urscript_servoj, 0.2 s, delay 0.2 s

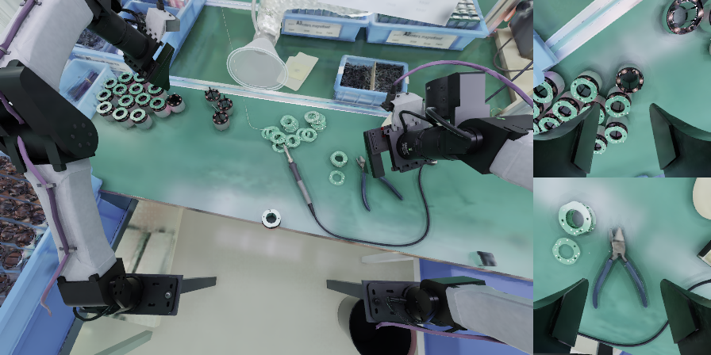R joints 6 81 49 -30 -6 -11, 302 -266 78, 46 15 -87, 32 -95 1, 87. L joints 3 140 140 -70 17 43, 527 312 117, 34 -27 -90, -68 -73 -4, 59. Camera 52 1 556, 39 3 -92, 3 -100 -2
servoj([0.1069, 1.4118, 0.8621, -0.5234, -0.0998, -0.1904]) # right
rq_move(0) # right
servoj([0.0542, 2.4456, 2.4500, -1.2256, 0.2894, 0.7575]) # left
rq_move(83) # left

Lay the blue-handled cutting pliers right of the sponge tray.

servoj([0.1122, 1.4174, 0.8579, -0.5117, -0.1131, -0.2055]) # right
servoj([0.0457, 2.4923, 2.4728, -1.2530, 0.3353, 0.8052]) # left
rq_move(97) # left
